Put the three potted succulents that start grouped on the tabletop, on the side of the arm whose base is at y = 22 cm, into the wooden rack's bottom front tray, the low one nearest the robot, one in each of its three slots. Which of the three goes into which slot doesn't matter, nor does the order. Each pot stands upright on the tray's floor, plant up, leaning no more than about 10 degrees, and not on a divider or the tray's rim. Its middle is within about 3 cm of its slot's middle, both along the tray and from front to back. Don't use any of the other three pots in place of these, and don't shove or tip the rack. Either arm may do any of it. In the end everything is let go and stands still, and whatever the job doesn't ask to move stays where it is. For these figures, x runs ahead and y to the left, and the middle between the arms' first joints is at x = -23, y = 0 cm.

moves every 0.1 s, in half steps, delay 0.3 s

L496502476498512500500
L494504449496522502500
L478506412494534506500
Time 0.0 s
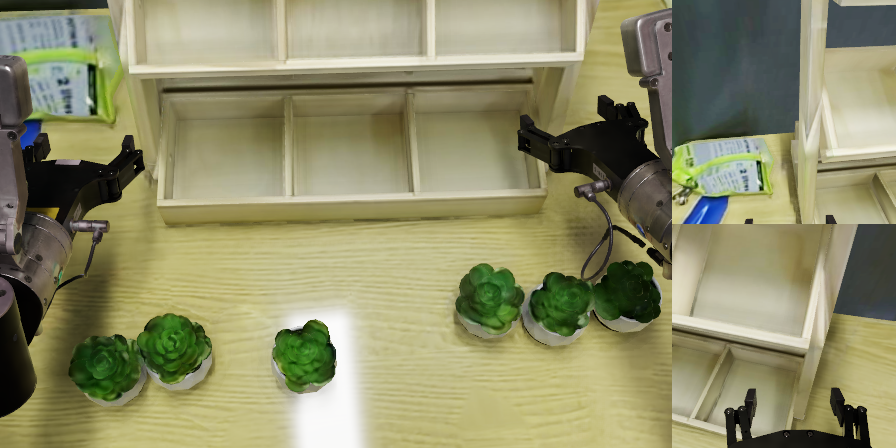C569 R557673343477558578596502528071e596666223 L448671335503554584600499497071e438667208

L478508388494546504500
L469516373491550507500e386362378
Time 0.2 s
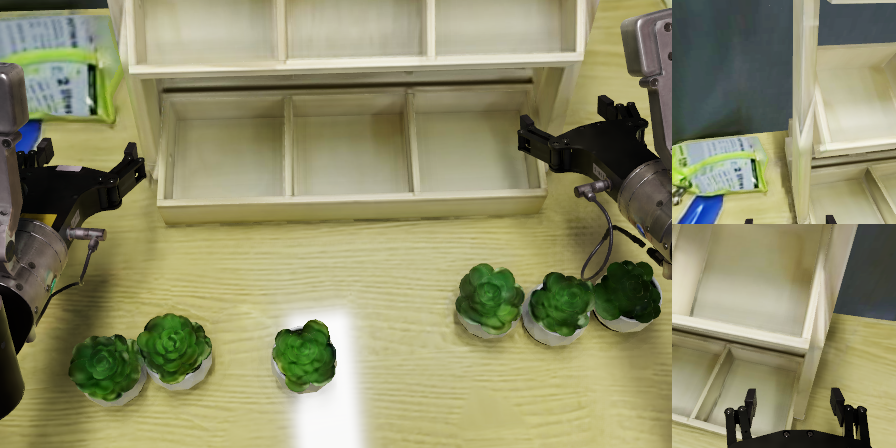C569 R557673343477558578596502528071e596666223 L448671332508555583600498491071e434665205

L469526371489550507500e417358394
L471542374489548509500
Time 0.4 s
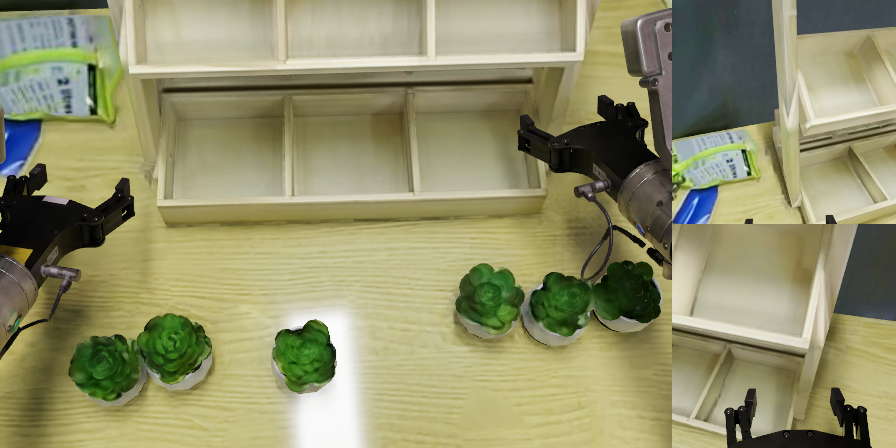C569 R557673343477558578596502528071e596666223 L447671323520556581597498477071e425657195

L467556377489544509500
L471566394490536505500
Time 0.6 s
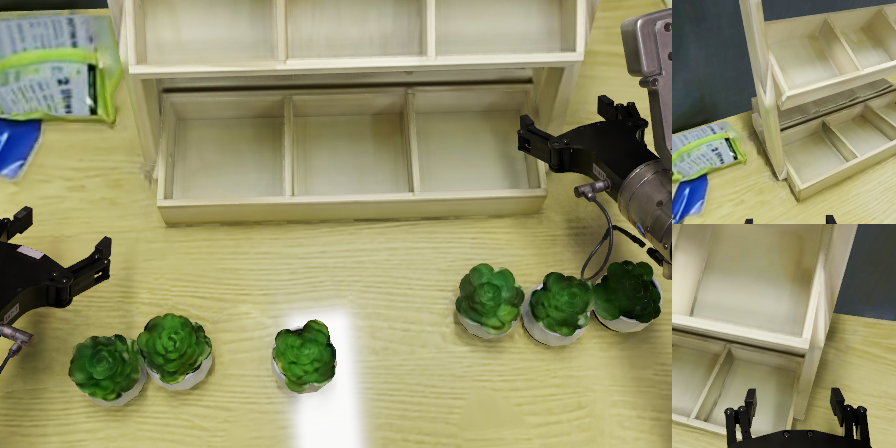C569 R557673343477558578596502528071e596666223 L445671310535557575591499459071e415644184

L476570412492530505500
L484558439494520504500
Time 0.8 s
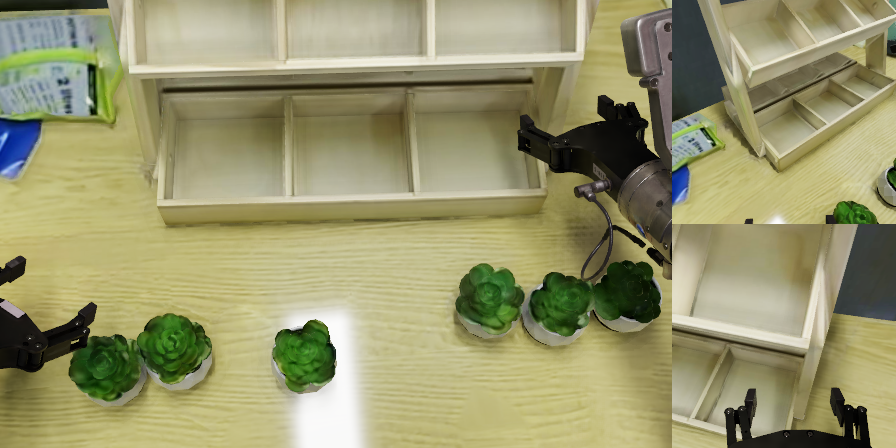C569 R557673343477558578596502528071e596666223 L443675298546560566582500443071e411633176

L489544461496510502500
L495524482
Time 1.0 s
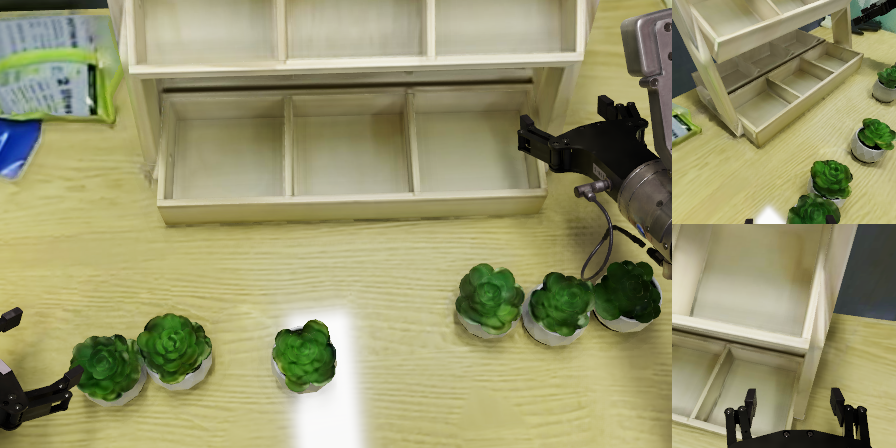C569 R557673343477558578596502528071e596666223 L441681288553562558574500433071e410627172

L499510492
L500502496
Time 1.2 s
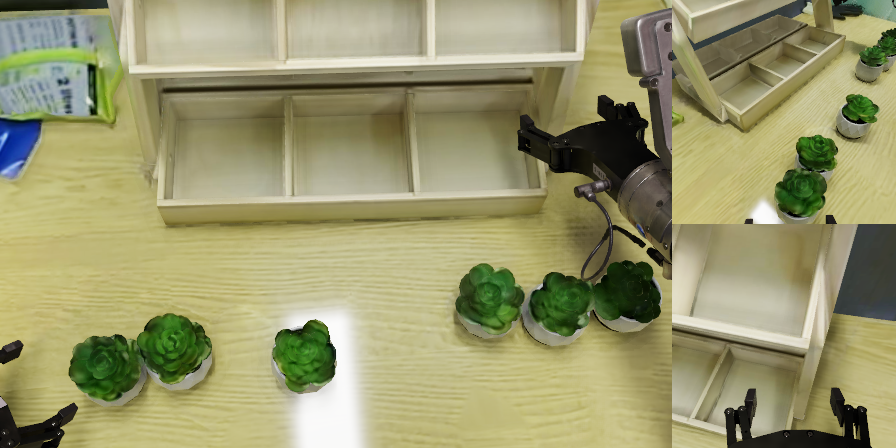C569 R557673343477558578596502528071e596666223 L439686283555563554570500429071e410625170

hold
hold
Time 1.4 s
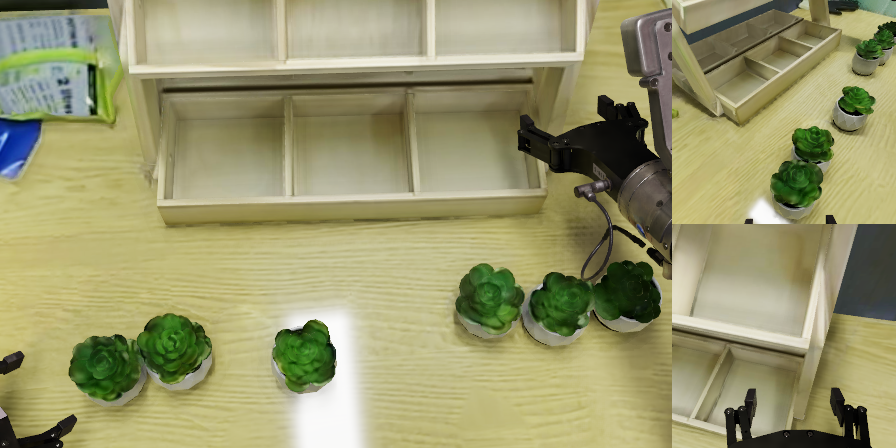C569 R557673343477558578596502528071e596666223 L439688282556564553569500428071e410625170

hold
hold
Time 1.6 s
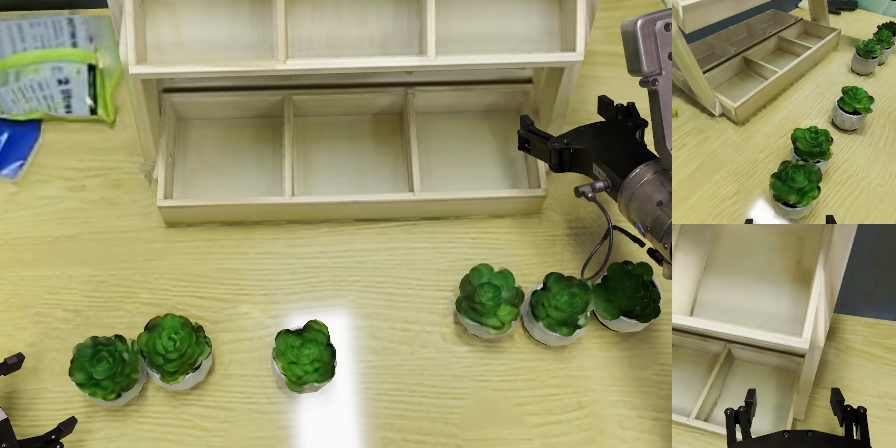C569 R557673343477558578596502528071e596666223 L439688281556564553569500428071e410625170

L513516509
L527530518
L540538527
L542542533
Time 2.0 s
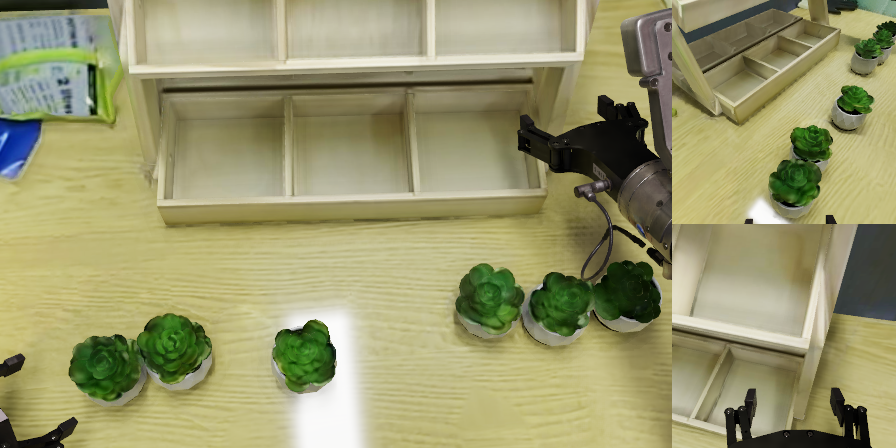C569 R557673343477558578596502528071e596666223 L439689281556564553569500428071e410625170

L538538531
L530530528
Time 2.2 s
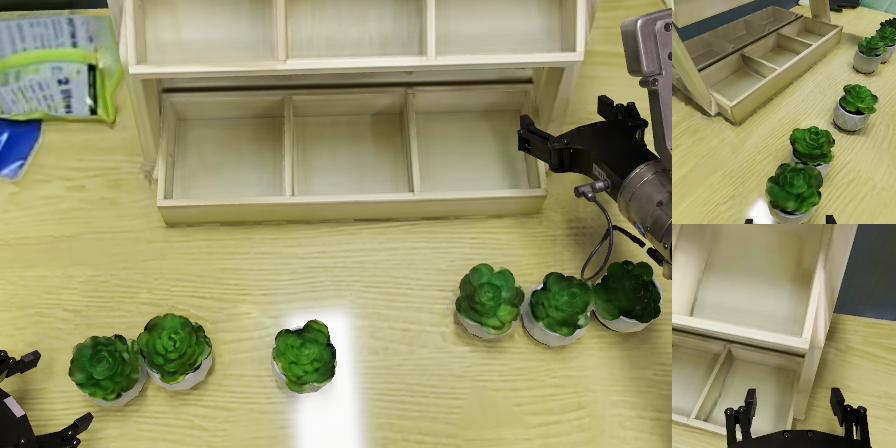C569 R557673343477558578596502528071e596666223 L442692283555564553570500428071e409626172

L521522522
L515518519
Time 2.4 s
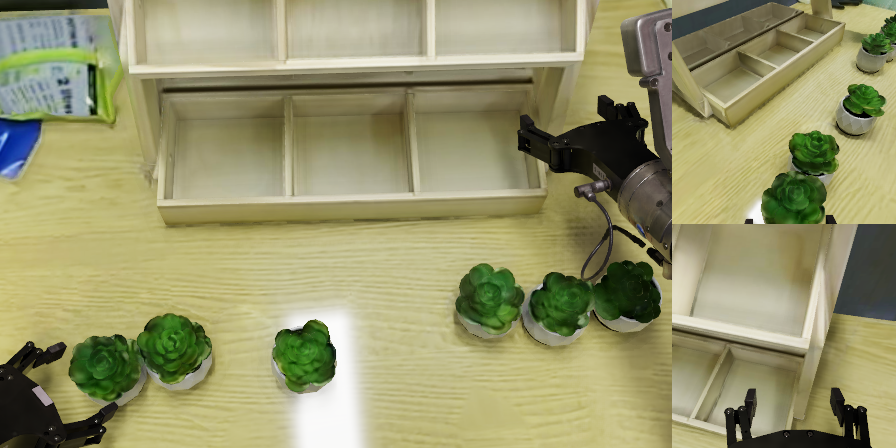C569 R557673343477558578596502528071e596666223 L446696286555564553569500428071e408629176

L507510511500500500460
L504502506500500500460
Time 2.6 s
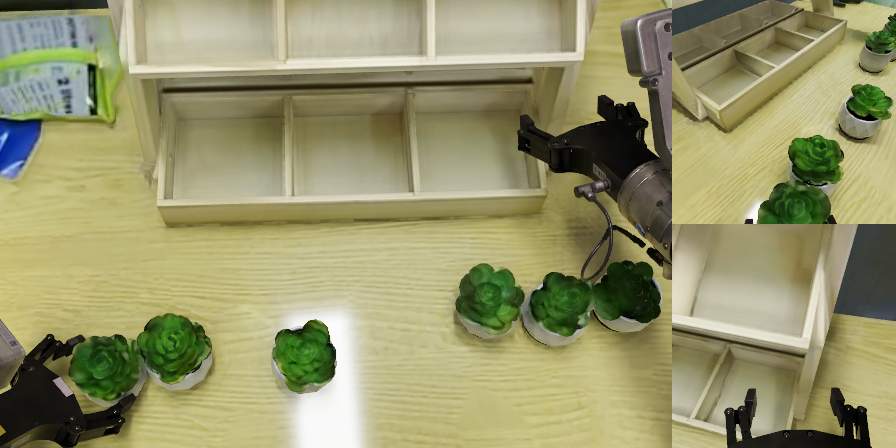C569 R557673343477558578596502528071e596666223 L449699289556564553569499428071e407631179

L500500502500500502460
L500500502500500502460
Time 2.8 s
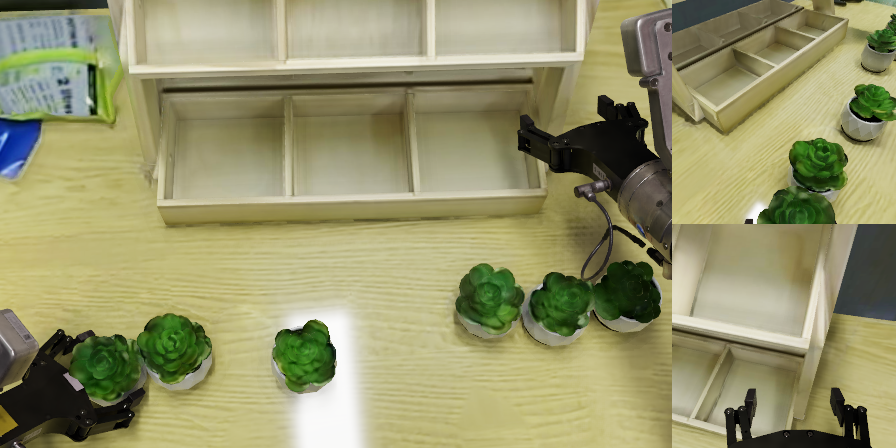C569 R557673343477558578596502528071e596666223 L451701290556564553569499428067e407633180

L498500502500500500460
hold
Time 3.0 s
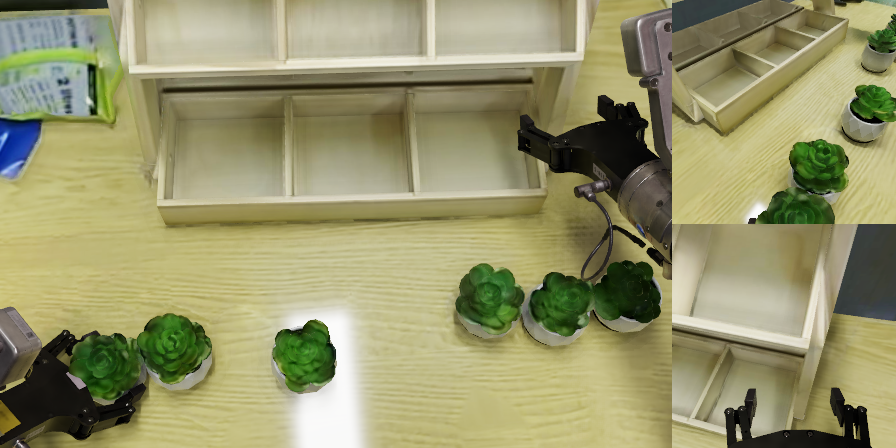C569 R557673343477558578596502528071e596666223 L451701290556564553569499428064e407633181

hold
hold
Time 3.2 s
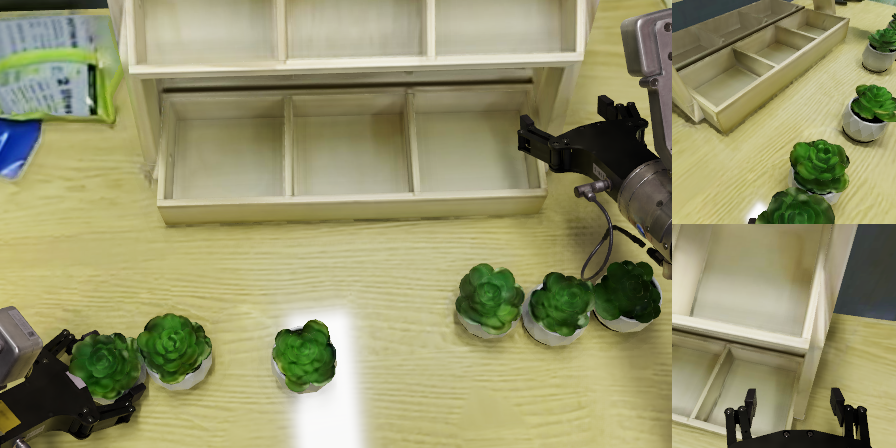C569 R557673343477558578596502528071e596666223 L451701290556564553569499428064e407633181

hold
L496474506
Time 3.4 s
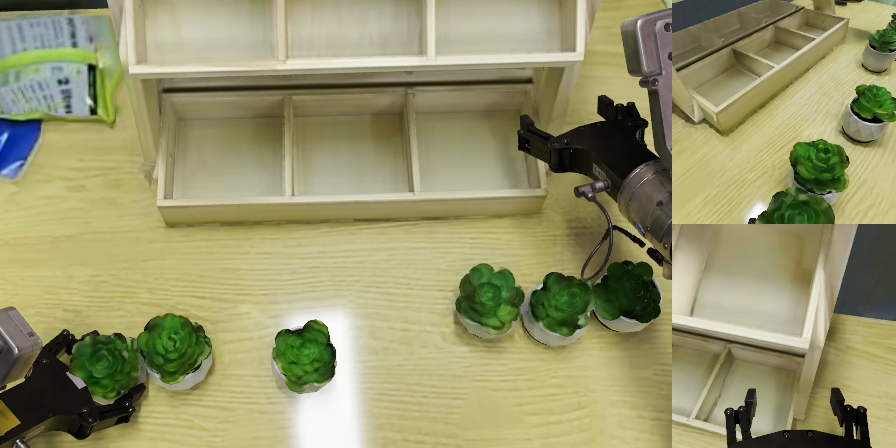C569 R557673343477558578596502528071e596666223 L451701290556564553569499428064e407633181

L493450508
L496418522502494502490
L500404534502490502490
L518418559502488500490
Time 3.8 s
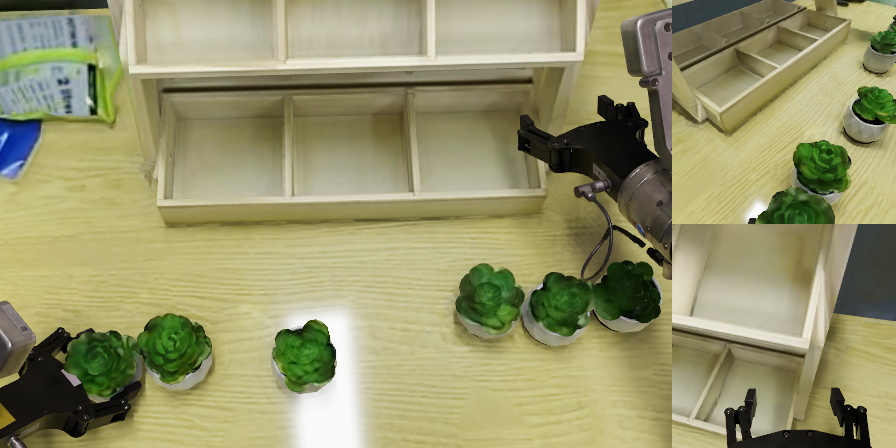C569 R557673343477558578596502528071e596666223 L450698291556564553570499428064e407632181

L531440578502484500490
L549466596504480500490
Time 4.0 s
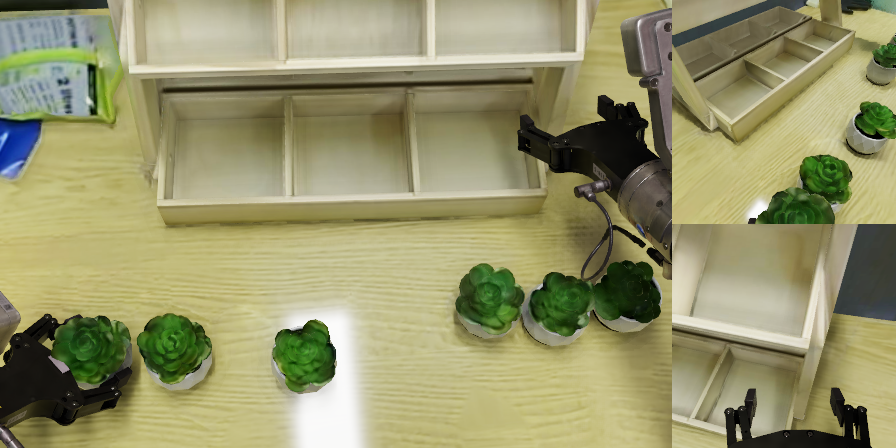C569 R557673343477558578596502528071e596666223 L449690293554565554572498430064e406631181

L561484607506478500490
L568494609504480498490
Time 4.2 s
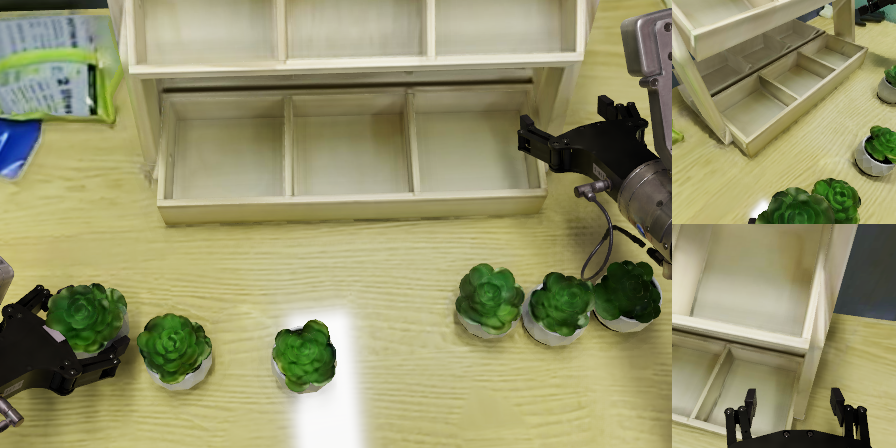C569 R557673343477558578596502528071e596666223 L450684299550565557576498435064e405633184

L568494613504480496490
L570494615504482496490
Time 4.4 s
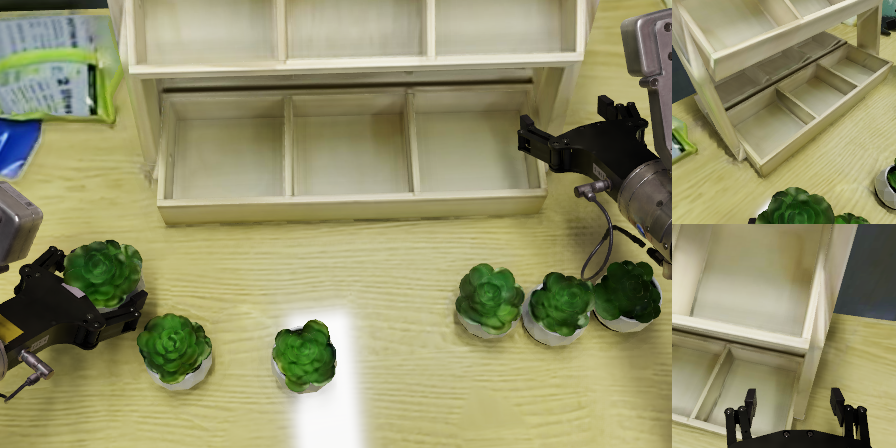C569 R557673343477558578596502528071e596666223 L454682309544566561581500442064e406640193

L572496613502486496490
L565500607502492498490
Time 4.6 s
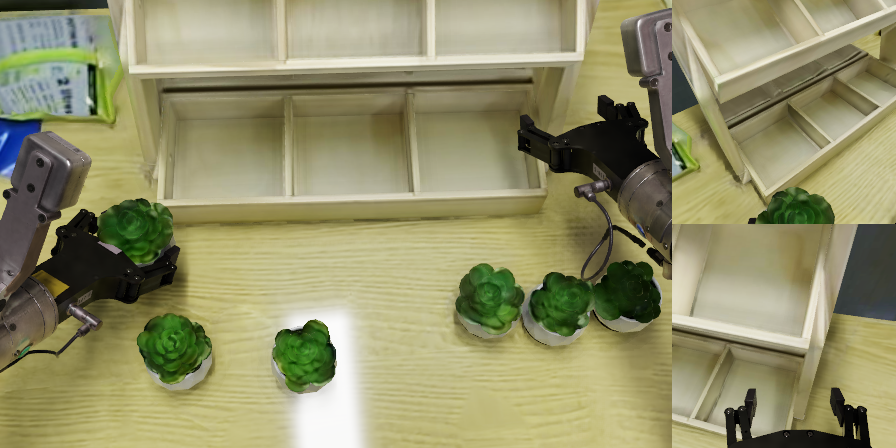C569 R557673343477558578596502528071e596666223 L460683320539566565586500449064e410648203

L561502603e549516606
L543522575502498500490e529504570
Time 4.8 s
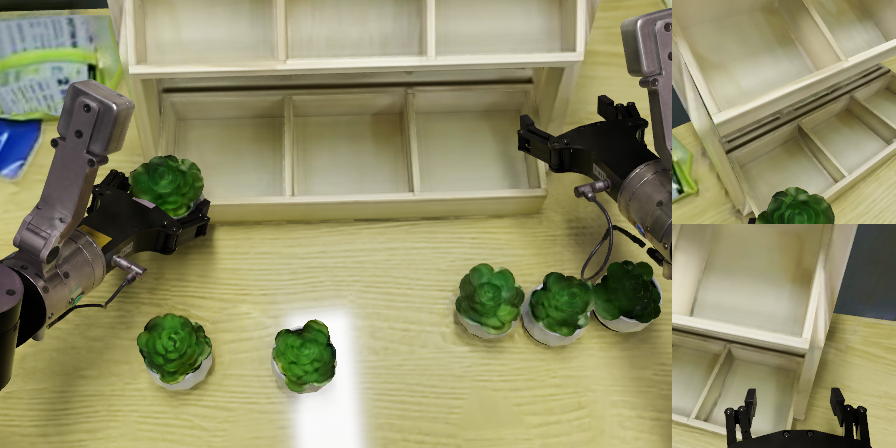C569 R557673343477558578596502528071e596666223 L466684331535565567589500455064e417656214

L531538550
L517554521
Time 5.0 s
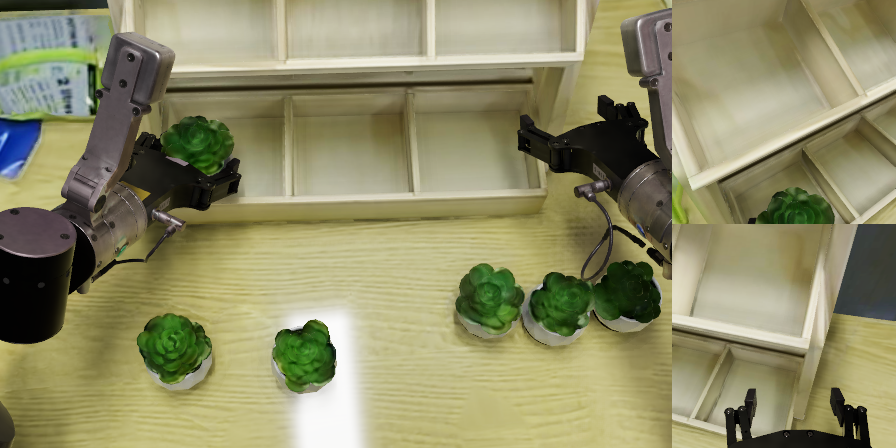C569 R557673343477558578596502528071e596666223 L472684341533565568590499457064e424660224

L508558507
L502546498
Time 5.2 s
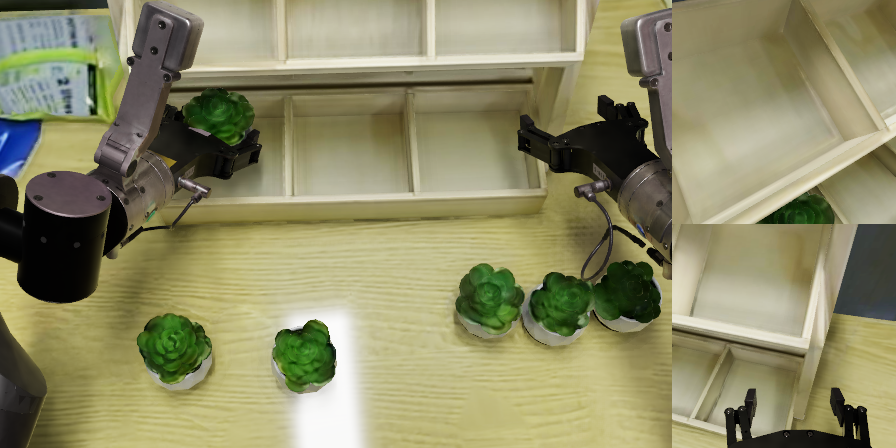C569 R557673343477558578596502528071e596666223 L476687348533564569591500457064e426660230

L502536496
L504516498
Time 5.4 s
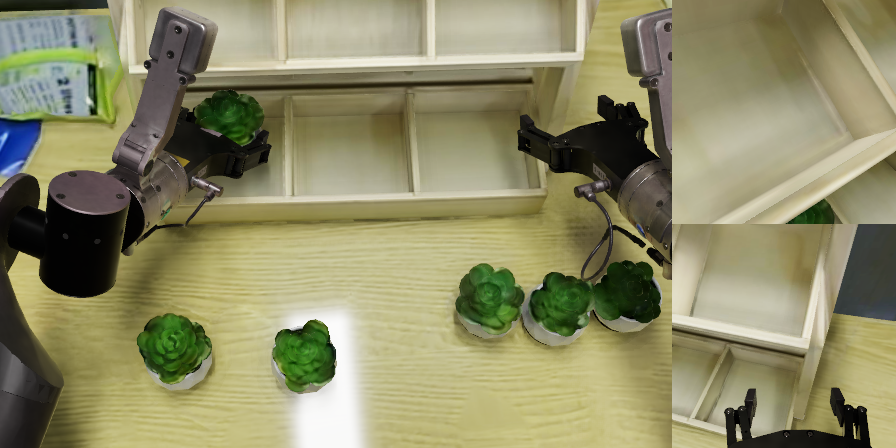C569 R557673343477558578596502528071e596666223 L477692350533564570591500458064e427661231

L504506498
L504500500
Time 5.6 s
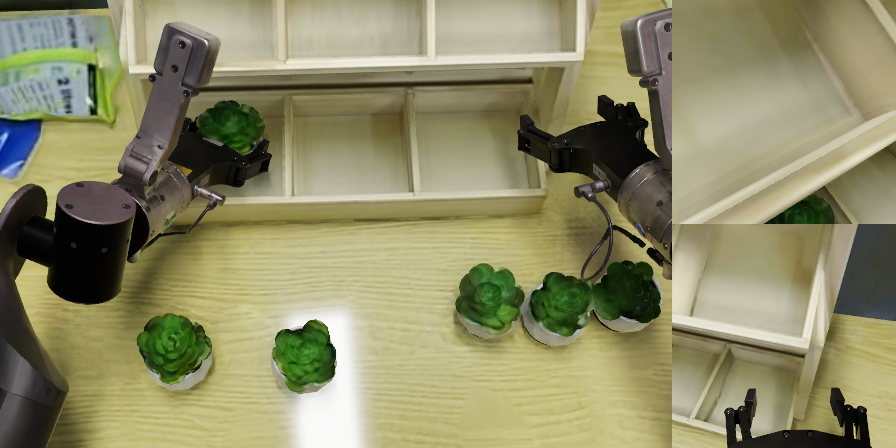C569 R557673343477558578596502528071e596666223 L477697350532564569591500458064e428661231

hold
hold
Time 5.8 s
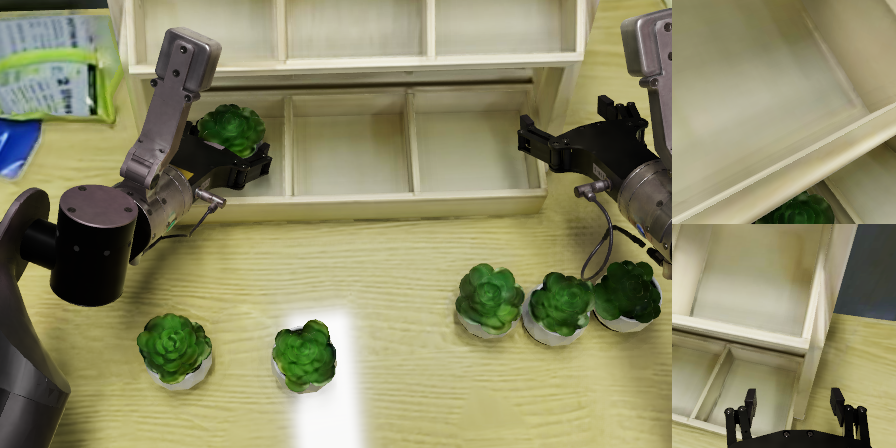C569 R557673343477558578596502528071e596666223 L477698350532564569591500458064e428661231

L504498500
L504498500
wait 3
L500500498500500500514
L500498500500500500508
L500498500500500500507
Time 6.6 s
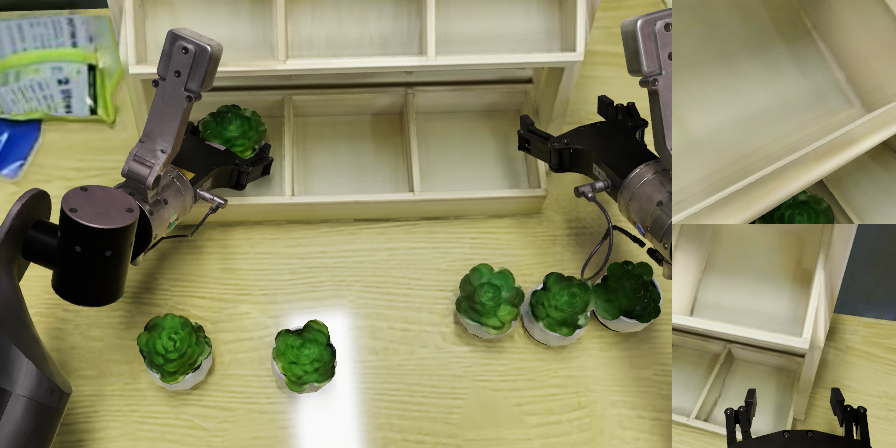C569 R557673343477558578596502528071e596666223 L477698350533564569591500458064e428661231

hold
L493484483
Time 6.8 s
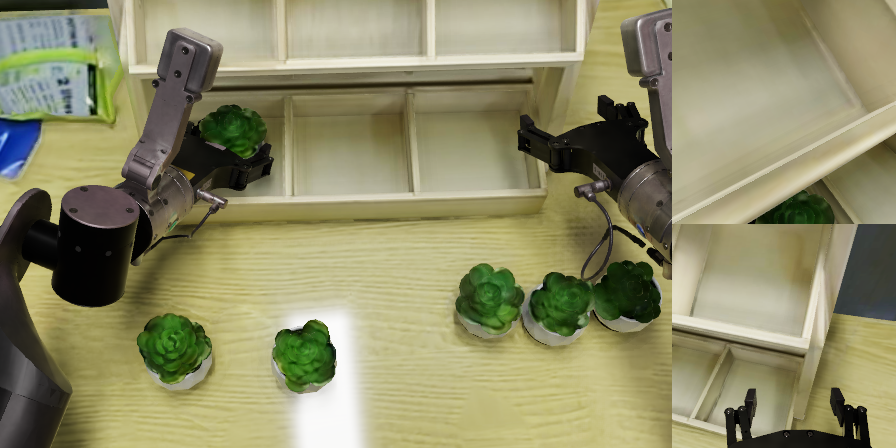C569 R557673343477558578596502528071e596666223 L477698350533564569591500458066e428661231

L484468467
L468448440
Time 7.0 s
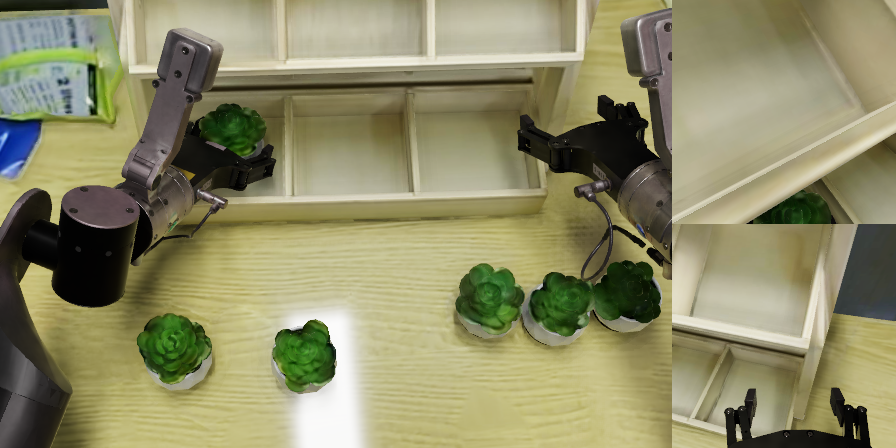C569 R557673343477558578596502528071e596666223 L477698350533564569591500458070e428661230

L461436421
L456438407500506500500
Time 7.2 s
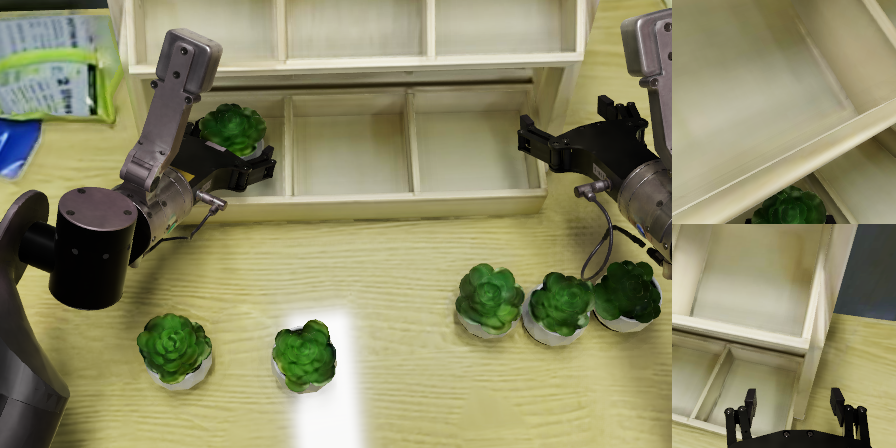C569 R557673343477558578596502528071e596666223 L477696348533564569590500457070e427661229

L455448401500512500500
L451464392500518502500e410418407
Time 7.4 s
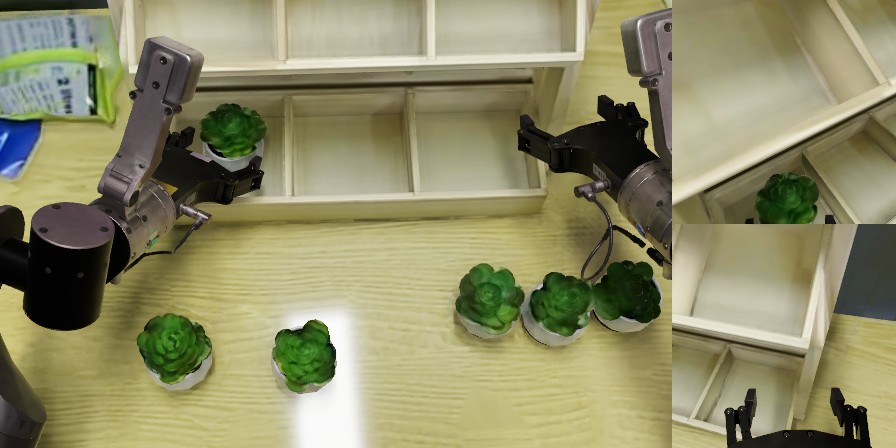C569 R557673343477558578596502528071e596666223 L474690341533564569590499457070e424660224

L456474387500524502500e409396401
L452484382498526506500
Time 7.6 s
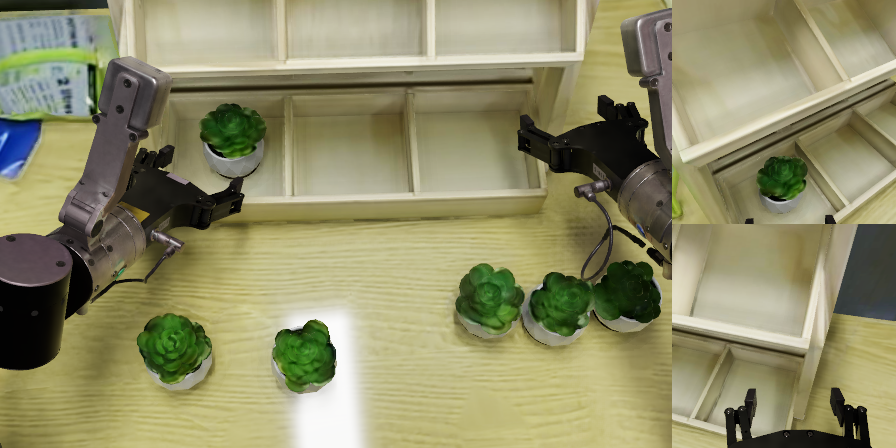C569 R557673343477558578596502528071e596666223 L470684332536564568589499454070e418656215

L454488380498526504500
L460508381498526504500
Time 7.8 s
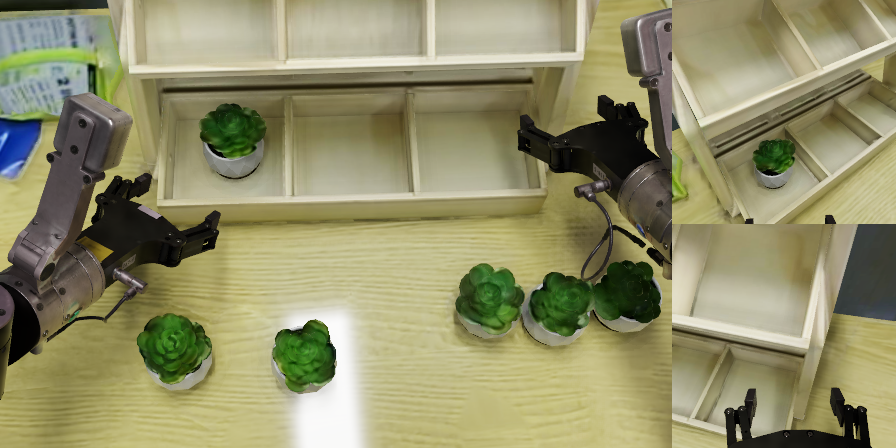C569 R557673343477558578596502528071e596666223 L466679322542563566585498448070e409648206

L464530381496526504500
L477554402494520502500
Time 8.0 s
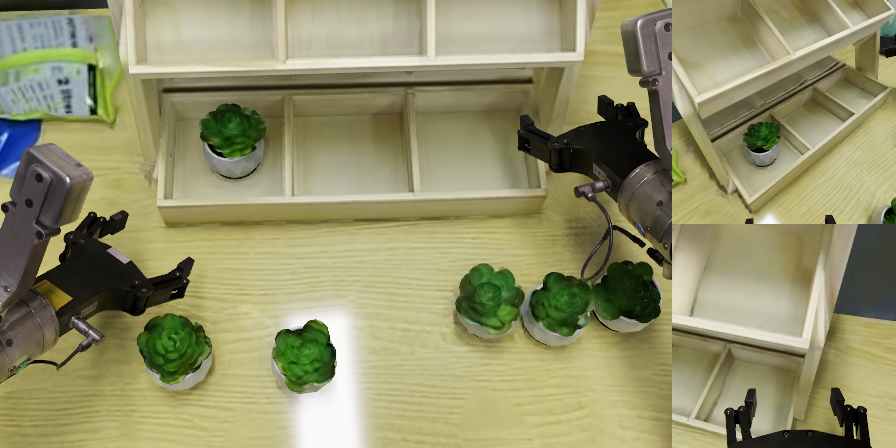C569 R557673343477558578596502528071e596666223 L462677310547562562580499440070e403637196

L485568425496514502500
L493562451496510502500
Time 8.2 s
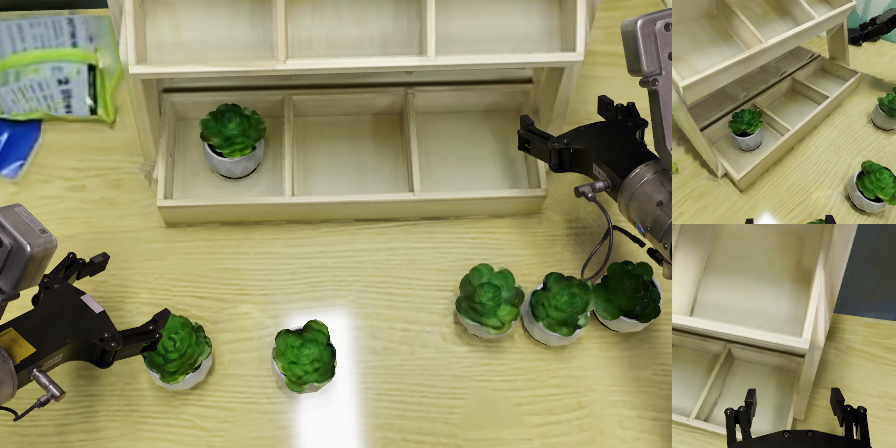C569 R557673343477558578596502528071e596666223 L459677299553563557573500432070e401628186

L498550470496506500500
L501526488
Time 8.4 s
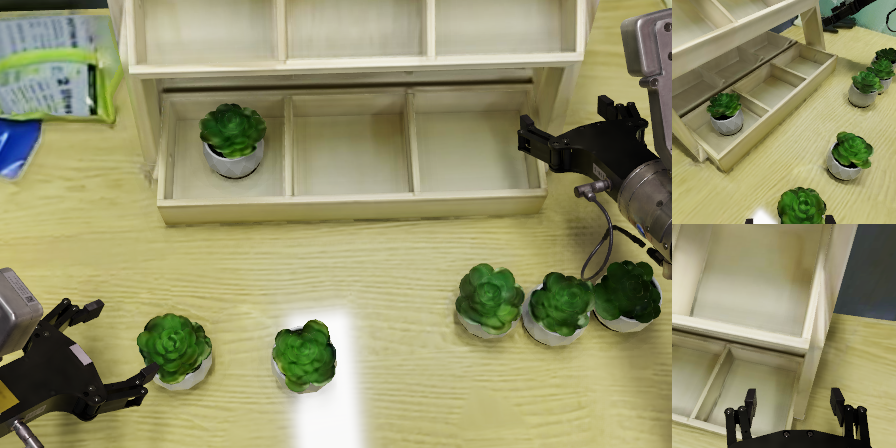C569 R557673343477558578596502528071e596666223 L457682290556563553568501427070e402624180

L498512494
hold
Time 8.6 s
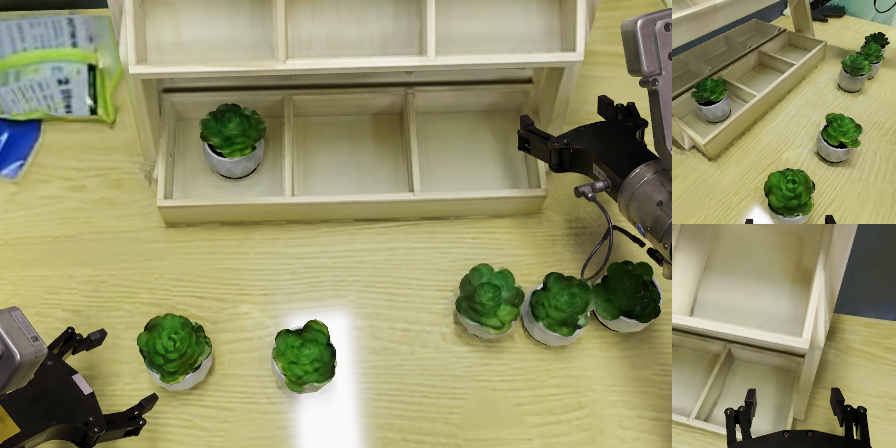C569 R557673343477558578596502528071e596666223 L457688286558564551566500425070e403622178

hold
hold
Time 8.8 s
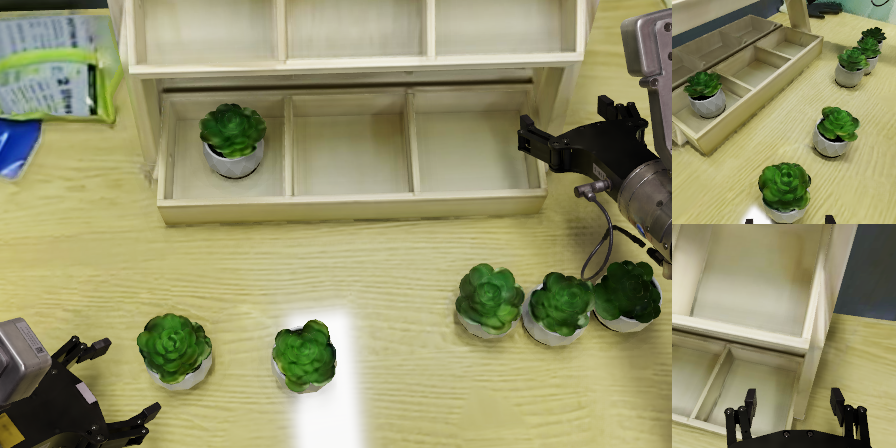C569 R557673343477558578596502528071e596666223 L457690285559564550565499424070e403622178

L509514511
L521524522
L530532530
L536536535
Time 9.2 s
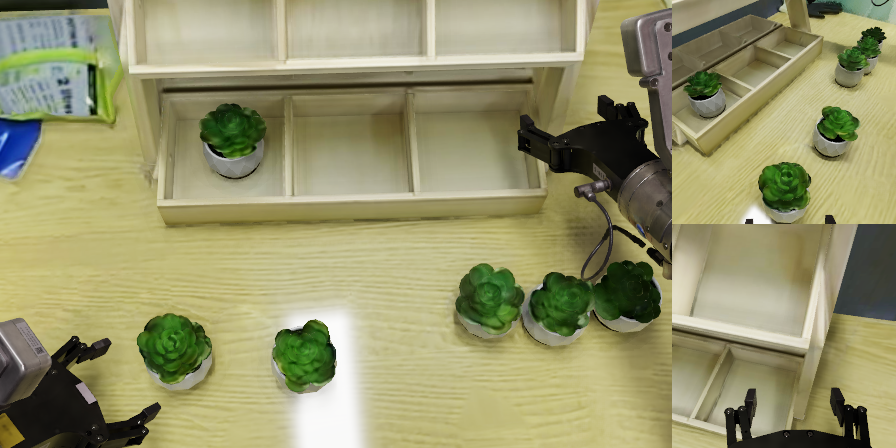C569 R557673343477558578596502528071e596666223 L457690285558564550565499424070e403623179

L532532530
L526524526
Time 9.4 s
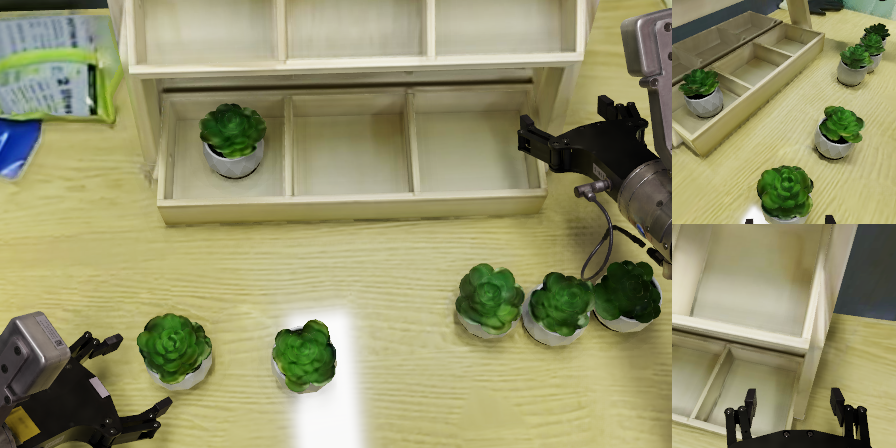C569 R557673343477558578596502528071e596666223 L460693287558564550565499424070e401625182

L519518519
L515514517
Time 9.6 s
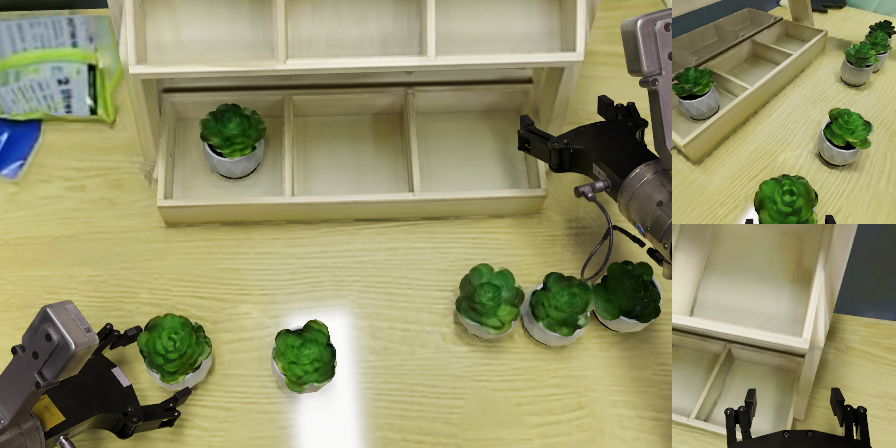C569 R557673343477558578596502528071e596666223 L463697290558564549565499424070e401628187

L507508511500500500460
L502502506500500500460
